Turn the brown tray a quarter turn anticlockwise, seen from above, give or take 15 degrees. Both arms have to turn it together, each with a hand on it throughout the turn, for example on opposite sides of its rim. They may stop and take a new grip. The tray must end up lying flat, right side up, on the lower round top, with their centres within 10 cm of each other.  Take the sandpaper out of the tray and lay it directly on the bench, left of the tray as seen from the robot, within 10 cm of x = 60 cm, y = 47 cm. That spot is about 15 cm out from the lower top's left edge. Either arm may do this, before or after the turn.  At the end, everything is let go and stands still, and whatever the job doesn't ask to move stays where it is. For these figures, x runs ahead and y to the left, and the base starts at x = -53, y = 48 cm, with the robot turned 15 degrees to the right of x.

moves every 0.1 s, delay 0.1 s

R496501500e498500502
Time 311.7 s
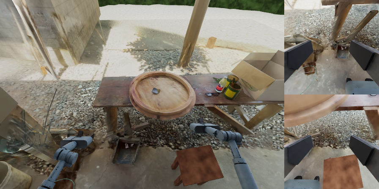C545 R596706375498574567600502500088e604652235 L396715356497573568600502501088e393653215 E500545

R489501501497501501500e495500507
R477503500494503503500e489500513
R467502501493505503500e484499517
R460501500492507503500e480498521
R456497500492508503500e476497524
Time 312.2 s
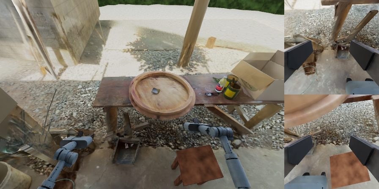C545 R584709374499580560599507493088e598652240 L396715356497573568600502501088e393653215 E500545

R456493500492510502500e473495526
R458487500493512501500e472493528
R460480500494513499500e472491528
R465475500495514497500e472489528
R471471501498514496500e473488526
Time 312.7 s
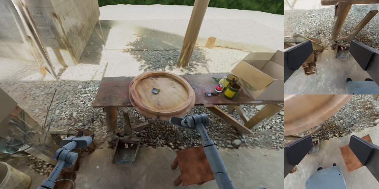C545 R562704372509589546594507468088e584649253 L396715356497573568600502501088e393653215 E500545

R476469501500514496500e476488522
R481470500501513496500e479489519
R486472501502511496500e482490515
R491477501502508497500e487492511
R495486501502504498500e494496506
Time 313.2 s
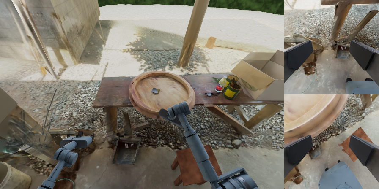C545 R551690370525588541584501445088e572643263 L396715356497573568600502501088e393653215 E500545

R499494501e499498503
R502498501
R503498501
R503498501
R502499501
hold
L503501504e500500504
L514502517500503498500e500501518
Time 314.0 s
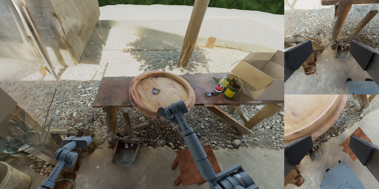C545 R550688371527587541583501444088e570642265 L396715356497574568600502501088e393653217 E500545

L527502533500506497500e501501535
L537499549500507497500e501499552
L544494560499509497500e501495566
L547488568499510497500e501489575
L545480572500510498500e501481579
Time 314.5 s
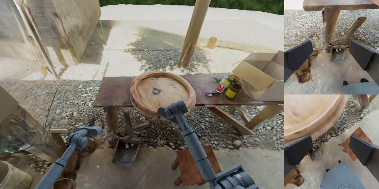C545 R552682371527587541583501444088e572637265 L415711379510575566599496489088e395646240 E500545

L539473572500510500500e501473580
L532467570500509501500e502465578
L524462565500508502500e502459573
L515458560501506503500e502456565
L506458553501504503500e502456555
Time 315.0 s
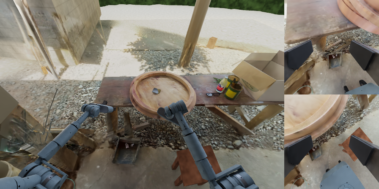C545 R552682371527587541583501444088e572637265 L433697414520576562596497473088e396630280 E500545

L500462542500503503500e501460543
L498469531500502503500e501469531
L498480519e501481517
L499492507e500494505
hold
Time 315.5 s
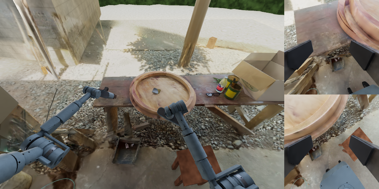C545 R552682371527587541583501444088e572637265 L433682431519576561595501469088e396614298 E500545

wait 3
B505500497
B510501494
B515501492
B518501491
B519501490
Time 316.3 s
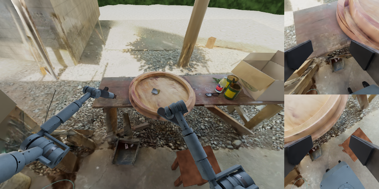C545 R552688371527587541582501443088e571642265 L433687432520577561595501468088e395619299 E500545

B519502490
B519502490
B519502490
B519502490
B518502489
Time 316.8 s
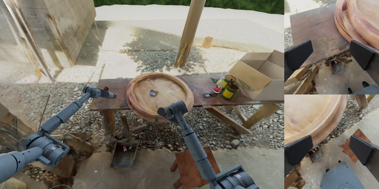C545 R548688371528587541582501442088e567642265 L430687433520577561594501467088e391619301 E500545

B518502489
B518502490
B519502490
B519502490
B519502490
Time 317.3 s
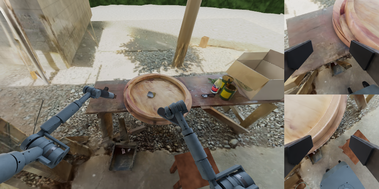C545 R552686374527587541582501443088e571641268 L433686435520577561595501468088e396618302 E500545

B519502490
B519502490
B518502489
B518502490
B518502490
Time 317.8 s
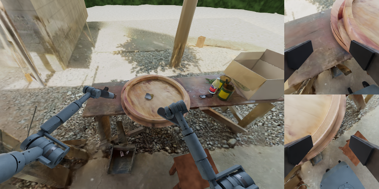C545 R553685374528587541581501442088e570639268 L435684438521577561594501466088e395616305 E500545

B519502490
B519502490
B519502489
B519501490
B519501490
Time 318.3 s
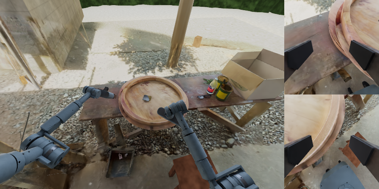C545 R552684376527587541582501443088e572638270 L433683437520577561595501468088e396615304 E500545

B519501490
B519501490
B519501490
B518500489
B518500489
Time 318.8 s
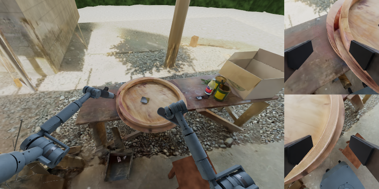C546 R553690372527587541582501443088e573645266 L434689433520577561595501468088e397622300 E500545

B519500489
B519500490
B519500490
B519500490
B519500490
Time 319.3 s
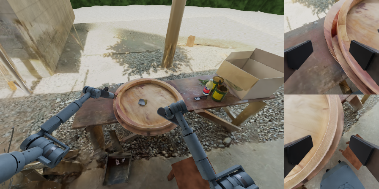C544 R552687380527587541582501443088e571642274 L433686441520577561595501468088e396619308 E500545

B519500490
B519500490
B519500489
B519500489
B519500490
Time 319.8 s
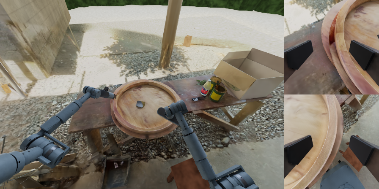C545 R552686372527587541583501444088e573640266 L433685432519577561595501469088e397617299 E500545

B519500490
B519500490
B519500490
B519500490
B519500490
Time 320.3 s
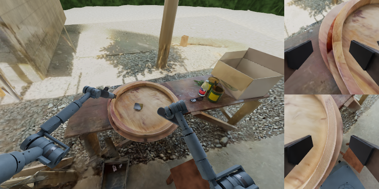C545 R551687373528587541582501442088e569641267 L433686435521577561594501467088e394618303 E500545

B519500490
B519500489
B519500489
B514500492
B509499495
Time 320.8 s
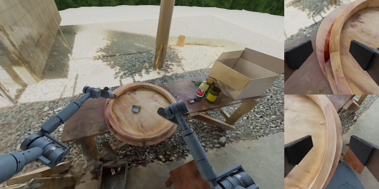C545 R555690374527587541582501443088e575645268 L436690435520577561595501468088e399622302 E500545

hold
hold
hold
hold
hold
R502504502500501500487 L502505502501500500486
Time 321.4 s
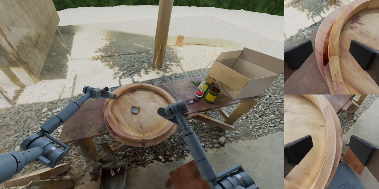C545 R551685372527587541582501443088e571639266 L433684433520577561595501468088e396616300 E500545

R504510503500501500487 L505510504501500500487
R505512503500500500495 L506513503
R505512504 L505512504
R503508502e508500505 L503507503
R501508500e508500504 L502508501
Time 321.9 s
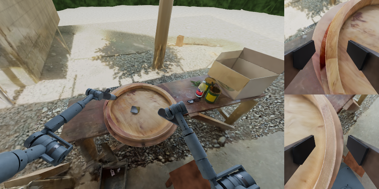C545 R553689374528587541582501443076e572639266 L435689434520576562595501468076e399614302 E500545

R501511501 L501511501
R501512500 L500512500
R500510499 L500510500
R500510499 L500509499
R500509500 L501508500
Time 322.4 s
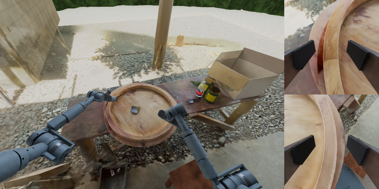C545 R553694374528587541582501443076e574640266 L435695434520576562595501468076e401613303 E500545

R500508500 L500508500
R500507500e506500503 L500507500
R500506499e506500504 L500506500
R501505500 L501505500
R500503500500500500460 L501502500500500500460
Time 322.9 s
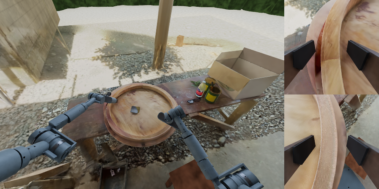C545 R553699373528587541582501443076e576640266 L435699434520576562595501468076e402612304 E500545

R500501500500500500460 L500500500500500500460
R500500500500500500460 L500500500500500500460
R500500500500500500460 L500500500500500500460
R501500500500501500470 L500500500500500500467
R501500500500500500470 L500500500500500500467
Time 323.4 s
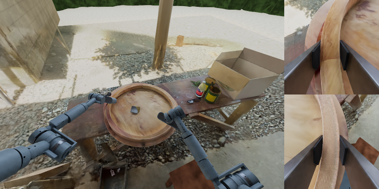C545 R553699374527587541582502443031e576640266 L435699434520576562595501468034e403611304 E500545

R500500500500500500470 L500500500500500500467
R500495500 L500495500
R500489500 L500489500
R500488500 L500488501
R500486502 L500486502
R500489503 L501488502
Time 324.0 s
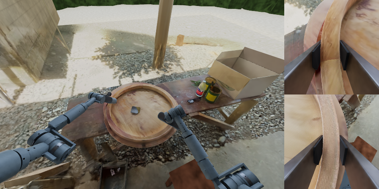C545 R553698371528588539581500442031e576640266 L436699431520578559594501467034e402613302 E500545

R500493503 L500492503
R500495503 L500493504
R500495503 L501493504
R500495503 L501492504
R500495503 L500492503
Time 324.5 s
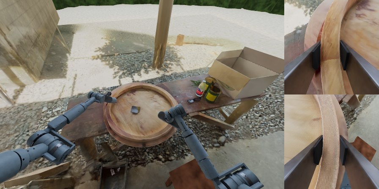C545 R553697371528588539581500442031e576640266 L436698431520578559594501467034e401614302 E500545

R500496502 L500494503
R500496502 L501494503
R500496502 L501494502
R500496502 L500495502
R500497502 L500495501
R500497502 L500495501
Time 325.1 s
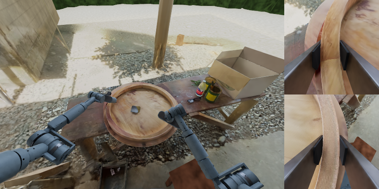C545 R553696371528588539581500442031e576640266 L436697431520578559594501467034e401614302 E500545

R500496501 L500495502
R500497501 L500495502
R500497502 L500496501
R500497501 L500495501
R500496501 L500495502
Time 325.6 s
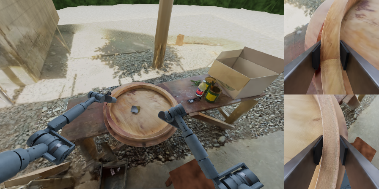C545 R553696371528588539581500442031e576640266 L436698431520578559594501467034e401614302 E500545

R500496502 L500496502
R500497502 L501495502
R503497504500498500490 L498495497501498500490
R505496507500496500490 L497495492501497500490
R506496510500495499490 L497497489500496499490
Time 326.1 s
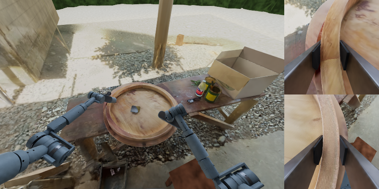C545 R554696372527588539582500443031e577640266 L435697430519578560595502469034e400616300 E500545

R505496511501494499490 L497497488500495500490
R506496511501494500490 L497497488501495500490
R506496510500495500490 L497497488501495500490
R506496510500495500490 L496497487500495500490
R506496511501494500490 L497497488500495500490
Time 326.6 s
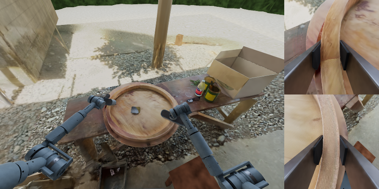C545 R557696377523588542587500451031e581640268 L433697423513578562597501478034e398625291 E500545

R504497508501496499490 L498497492501496500490
R503496508500496499490 L498497492501496499490
R503496510500495500490 L497497489500495500490
R504496512501494500490 L498497487500495500490
R504496512501494500490 L498496488501495499490
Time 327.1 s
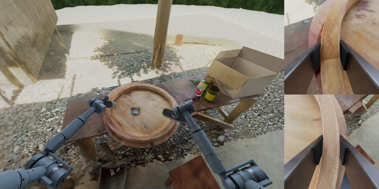C545 R559696381520588544591500459031e584639270 L432697417507578562599502486034e399631285 E500545

R505496511500495500490 L498497487501495500490
R504495511500495500490 L498497487500495500490
R503495509501496499490 L499497492500497500490
R502496509501496499490 L499497492501496500490
R502496511500495500490 L499496489501495500490
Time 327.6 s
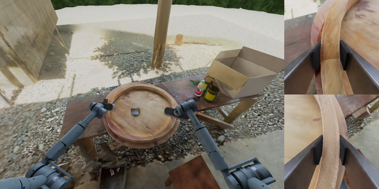C545 R560696385516588545594500467031e587639272 L431697411502578563600502495034e401635278 E500545

R503495512500494500490 L500497487500495500490
R503495513501495500490 L499497487500495500490
R503496513501495500490 L499497488501495500490e499505490
R502496512501494500490 L499497488501495500490e498504491
R502495509501496500490 L499497492500497500490
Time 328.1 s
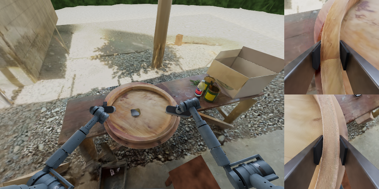C545 R562697391511588546597501476031e590637275 L430697403496578563600502504034e403639272 E500545

R501495509500497500490 L500497492500497500490
R501495512500495500490 L500496489501495500490
R501495513501494500490 L501497487501495500490
R501495513501495500490 L501497487500495500490
R501495512501495499490 L501497488500495500490e499502494
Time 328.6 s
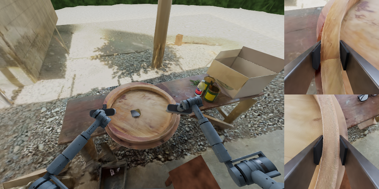C545 R563697395507588547599501484031e592635278 L430697397491578562599502513034e405642267 E500545

R501495513501495499490 L501497488501495500490e496502494
R500495509500496500490 L500497493501497500490
R499495509501496500490 L501496492501497500490
R499495512501495500490 L502496489501495501490
R500495513500494500490 L502497487500494500490
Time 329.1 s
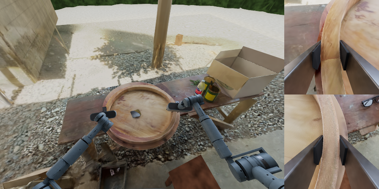C545 R563697401503588548600501493031e593633281 L431696390485577562598502522034e405643263 E500545

R500494514501494500490e495494506 L503496488500495500490e498501497
R499494513501495500490e493494506 L503497488501495500490e495500498
R498495512501495500490 L502497488501495500490
R499495509501497500490 L501496493501497500490
R498494509500496500490 L501496493501497500490
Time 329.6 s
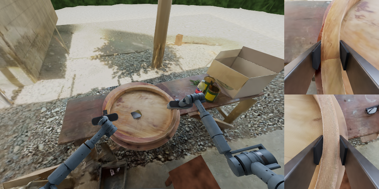C545 R563697406499588548600500502031e592630285 L433696384480578560595501530034e407645260 E500545

R497495512500495500490 L502497490500495501490e499500499
R498494514501494500490 L504497488500494500490e499499500
R497494513501494500490 L503496489501495500490
R497494513501494500490e493491508 L503497488501495501490
R498494514501495500490e492491508 L504497488501495501490
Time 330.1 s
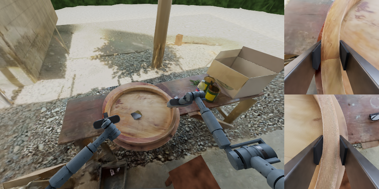C545 R562697411494588547599501511031e592627289 L434696378475578558592502539034e408645259 E500545

R497495509501497500490 L503497494e496499502
R497495506501498500490 L501498497500499500490e491498506
R497496506501498501490 L500497497500498500490
R498499505 L500501498
R499503503 L500505501
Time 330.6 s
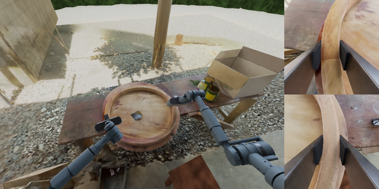C545 R562697414492588547599501516031e590624291 L436697374472578556590501543034e408645258 E500545

R499503502 L499505501e491498505
R499502502 L499504501e489498506
R499500502500500500540e493498500 L498500502501500501540
R499498501500500500540e493498500 L499499501501500501540
R498498500500500501534 L500500500500502502531
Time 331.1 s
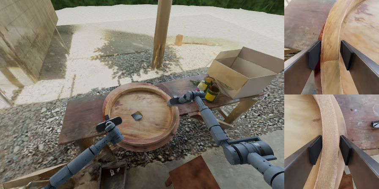C545 R562698416492587549599500517051e589624292 L436697376471576558589499545053e406645260 E500545

R499500500500500501513 L499501498499502501510
L499501498
L499502499
hold
R500498494500503500500 L498498504499503501500
